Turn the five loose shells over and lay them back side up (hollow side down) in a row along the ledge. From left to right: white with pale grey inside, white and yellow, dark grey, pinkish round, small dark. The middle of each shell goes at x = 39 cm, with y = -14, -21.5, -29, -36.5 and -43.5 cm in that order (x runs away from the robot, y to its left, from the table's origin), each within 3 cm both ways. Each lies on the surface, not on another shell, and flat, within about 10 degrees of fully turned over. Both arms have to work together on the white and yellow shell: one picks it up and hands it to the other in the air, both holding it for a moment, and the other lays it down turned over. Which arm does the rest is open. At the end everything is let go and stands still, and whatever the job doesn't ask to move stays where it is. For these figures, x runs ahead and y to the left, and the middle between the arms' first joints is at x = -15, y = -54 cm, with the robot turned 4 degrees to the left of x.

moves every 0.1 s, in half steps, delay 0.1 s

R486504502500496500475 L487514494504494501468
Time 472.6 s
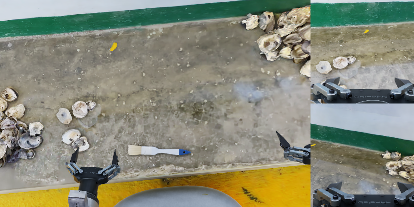C577 R587748293471558576592497538103e598704148 L460780285509555583599500490104e453707136

R473506504498490500475 L473526488506486501468
R424522512496474497482e576492532 L445564471510470501477e504498497
R385536517494460497495e607500563 L422586463518460504493e507508505
R359552515492450497500 L450580463508474503500
R358562519491450493500 L477548479502486500500
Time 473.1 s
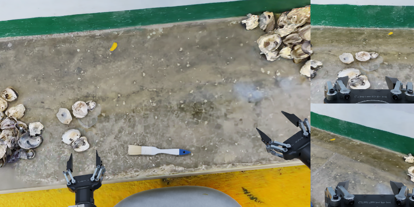C577 R570754295457562566582497557079e611705158 L448790281489545589599502511072e455708136

R354566521491450493500 L490514497502494500500e458502509
R352564521493448493500 L496506497e438498508
R354558521493448493500e544546683 L506500501
R358550523495450493500e515546688 L506500501
R361534526499450496500 Le465498507
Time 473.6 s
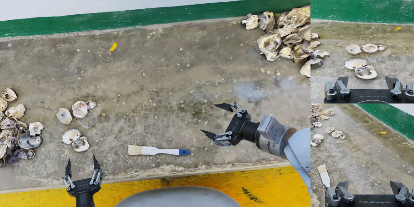C577 R533769299437569536548498588078e627716197 L446794279485545588599502516072e450708137

R360524524500450498500 Le457498508
R357528527503456504500 L504498503
R357538527503460510500
R360558524500476514500
R363568528500492516500 Le477498507
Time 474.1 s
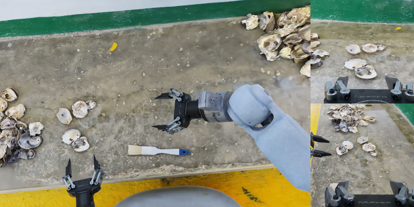C577 R496777305425565510510497599078e613728232 L446794279485545588599502515072e445708138

R360576520498498516500 Le473498508
R362574524498502516500 L504498503
R366570520498502516500
R374570520498500514500
R417556515499500510500
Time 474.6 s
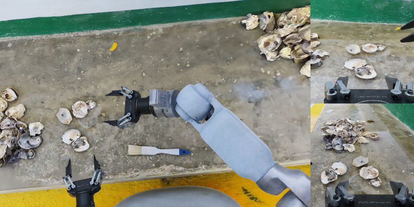C577 R458793311415552508508498600078e585736241 L446794279485545588599502516072e441708139

R456542510499500506500
R489526507e499492524 Le485500504
R496508501e515490524 Le485500506
R504502503
hold
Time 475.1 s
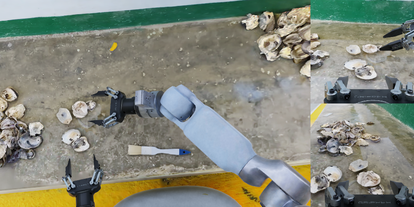C577 R449799312413548508508499600078e577736246 L446794280485544588599502516072e440708140

hold
hold
R496504501 L497504506
R488508498 L496508512
R470518498 L493520525
R456526496e468492526 L491532537
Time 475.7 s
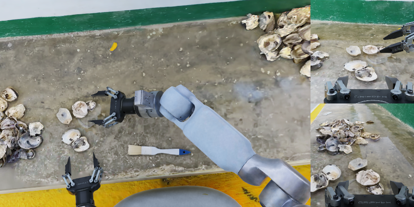C577 R447801313413548508508498600078e575736247 L445795282485544588599502516072e440709141

R456530498e467488532 L490534541
R462534501 L493532539
R474522501498500500460 L497522524500500500460
R488512498498500500460 L501512510500500500460
R498506500500500498460e504494513 L504508501498500498460
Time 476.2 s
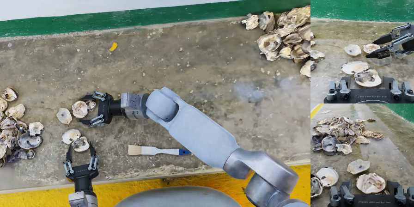C577 R439807313413548508508499600061e568734252 L443801290485544589599502516056e440717148

R498500500500500500460e506494513 L502506500498500500460e492500503
R500500500500500500460 L502504498500502500460
R500502500500500500460 L502504498500502500460
L501506496
L501506496
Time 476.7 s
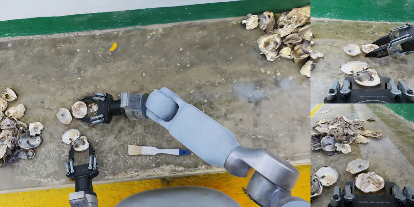C577 R438807313413548508509499600056e569733253 L443801291485543589599502515050e439717149

L501506496
L501504496
L501504496
L500504498
L500504498
L501504496
L501504496
L500504498
L500504498
L501504496
L501504496
L500504498
L500504498
L501504496
L501504496
L500504498
L500504498
L501504496
L501504496
R500480500 L500504498
R502462500 L500504498
R505420509518494500490 L501504496
R508392517532490500490 L501504496
R514412530561480500490e564474537 L500504498
